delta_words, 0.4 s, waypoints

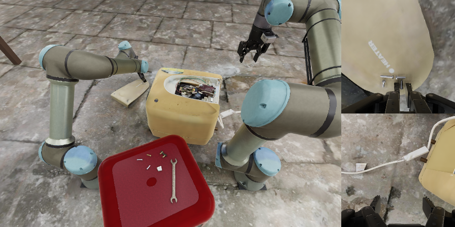R 387 489 717, 0 100 -1, -99 0 -15, 70. L -210 847 988, 29 96 5, -36 5 93, 12. Camera 888, -1 79 61, 100 1 0

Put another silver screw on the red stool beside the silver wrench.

R right 0 tipaway 0 close 1 L down 1 near 1 tipaway 0 close 12
